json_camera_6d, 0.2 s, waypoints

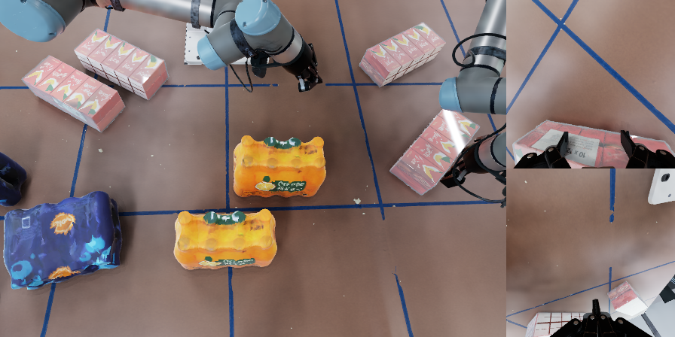R 170 -234 858, 55 20 81, 9 -98 18, 0. L 536 -8 871, 6 14 99, -67 74 -6, 88. Camera 791, 5 -42 -90
{"right": {"position": [0.170, -0.234, 0.858], "rotation": [-0.829, 0.024, 0.559, 0.095, -0.979, 0.182], "gripper": 0.000}, "left": {"position": [0.536, -0.008, 0.871], "rotation": [0.737, 0.660, -0.143, -0.672, 0.738, -0.062], "gripper": 0.088}}

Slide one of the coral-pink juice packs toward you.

{"right": {"position": [0.171, -0.235, 0.857], "rotation": [-0.828, 0.023, 0.560, 0.096, -0.979, 0.182], "gripper": 0.000}, "left": {"position": [0.485, -0.063, 0.894], "rotation": [0.895, 0.444, -0.025, -0.444, 0.888, -0.116], "gripper": 0.088}}
